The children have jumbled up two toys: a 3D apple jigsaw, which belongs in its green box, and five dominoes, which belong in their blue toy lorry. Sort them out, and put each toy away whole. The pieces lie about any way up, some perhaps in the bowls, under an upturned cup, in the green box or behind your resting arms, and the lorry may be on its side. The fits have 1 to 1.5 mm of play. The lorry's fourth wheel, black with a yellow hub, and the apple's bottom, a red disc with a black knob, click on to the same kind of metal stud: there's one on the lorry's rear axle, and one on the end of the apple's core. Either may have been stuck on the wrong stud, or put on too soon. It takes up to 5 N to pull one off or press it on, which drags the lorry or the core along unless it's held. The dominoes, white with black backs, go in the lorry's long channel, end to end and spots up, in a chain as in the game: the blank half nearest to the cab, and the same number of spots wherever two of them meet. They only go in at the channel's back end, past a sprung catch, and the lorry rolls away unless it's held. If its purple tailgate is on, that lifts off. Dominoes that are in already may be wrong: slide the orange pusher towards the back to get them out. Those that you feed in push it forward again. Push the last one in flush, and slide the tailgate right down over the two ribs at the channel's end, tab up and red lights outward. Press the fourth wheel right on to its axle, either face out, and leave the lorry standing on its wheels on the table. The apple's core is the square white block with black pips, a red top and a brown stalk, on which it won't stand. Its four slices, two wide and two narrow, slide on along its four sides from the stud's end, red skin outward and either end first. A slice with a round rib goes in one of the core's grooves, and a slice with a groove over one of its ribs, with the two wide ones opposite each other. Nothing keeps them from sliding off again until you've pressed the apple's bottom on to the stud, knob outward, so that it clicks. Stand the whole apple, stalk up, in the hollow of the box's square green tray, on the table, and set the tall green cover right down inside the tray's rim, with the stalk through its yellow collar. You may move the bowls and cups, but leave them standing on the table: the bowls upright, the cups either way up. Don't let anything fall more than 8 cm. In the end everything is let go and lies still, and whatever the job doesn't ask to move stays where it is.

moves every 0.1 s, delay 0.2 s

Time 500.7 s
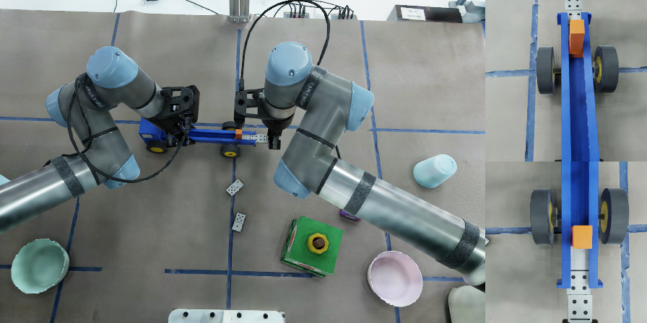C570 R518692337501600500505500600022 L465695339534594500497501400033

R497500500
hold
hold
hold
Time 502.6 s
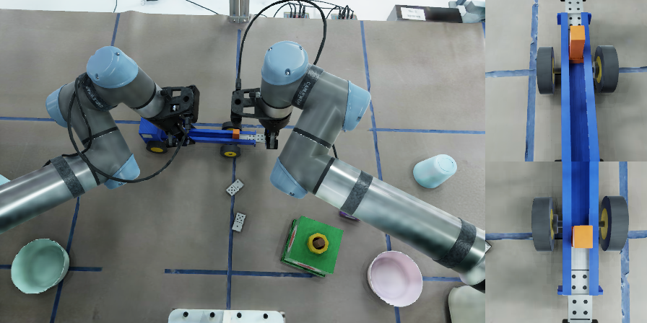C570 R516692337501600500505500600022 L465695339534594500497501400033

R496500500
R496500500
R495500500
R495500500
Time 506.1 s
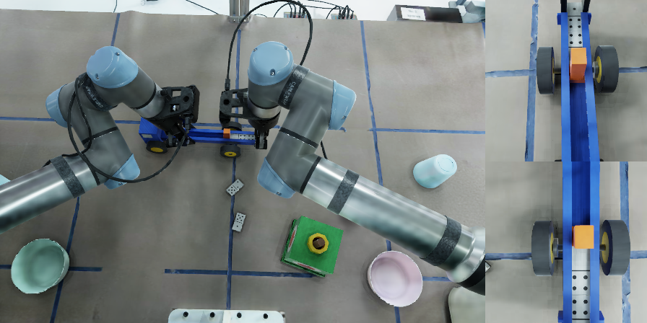C570 R510693337501600500505500600022 L465695339534594500497501400033

R500499500500500500508
hold
hold
hold
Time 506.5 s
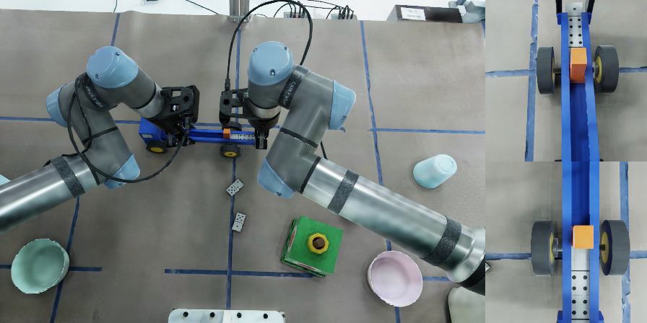C570 R510693337501600500505500600032 L465695339534594500497501400033

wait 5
R505479501
R511458501
R511438501
R512425501
R510440501
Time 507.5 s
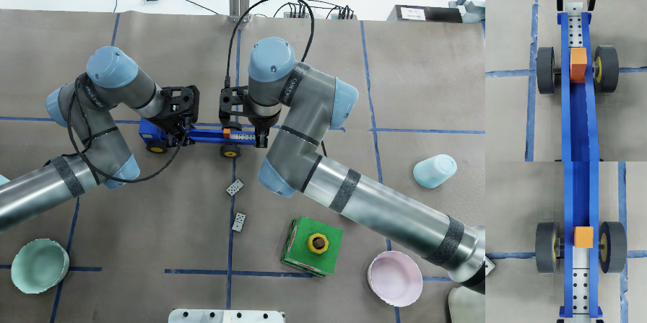C570 R510688336500600500504500600032 L465695339534594500497501400033

R507458500
R505477501
R504489501
R503495501
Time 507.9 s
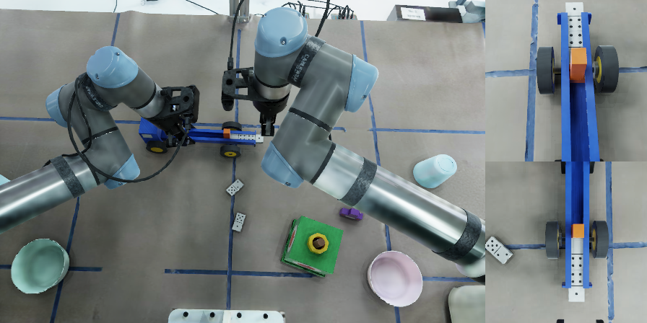C570 R512673336500600500504500600032 L465695339534594500497501400033

R502498501
R502499501
hold
hold
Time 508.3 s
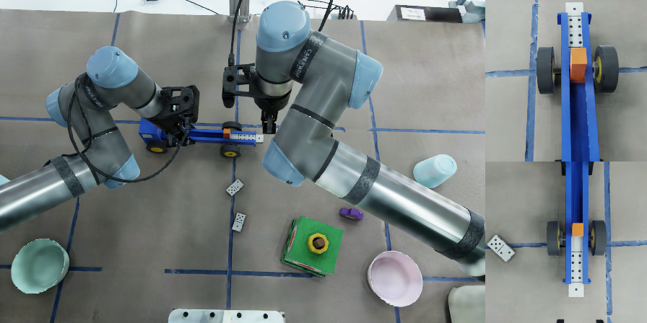C570 R513671336501600500505500600032 L465695339534594500497501400033

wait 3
R499502498500498500500
R496505492500494500500
R493509482500486499500
R488514470500477499500
R483518457500468499500
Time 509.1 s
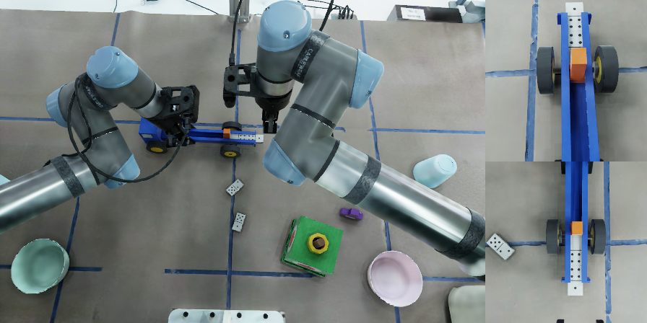C570 R513671336501600500503500600032 L465695339534594500497501400033

R480522446499460499500
R478524437499453500500
R477525430499448500500
R477525425499445500500
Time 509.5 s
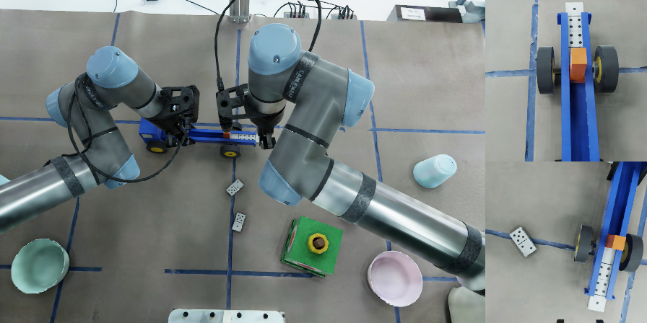C570 R509675328502600501479500598032 L465695339534594500497501400033

R477524423499443500500
R478522423499444501500
R480519425499446501500
R483516430499450501500
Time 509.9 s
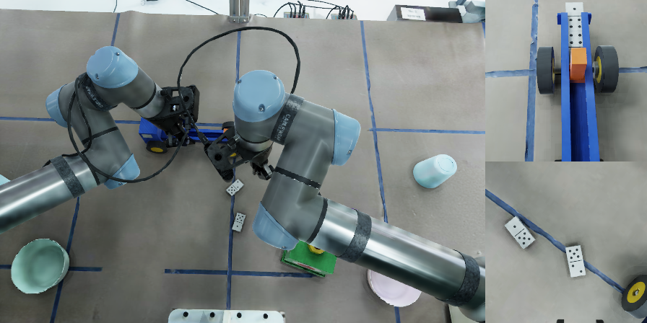C570 R504681311501600500439501579032 L465695339534594500497501400033

R486512438499456501500
R489509448500463501500
R492506461500473501500
R494504474500482501500
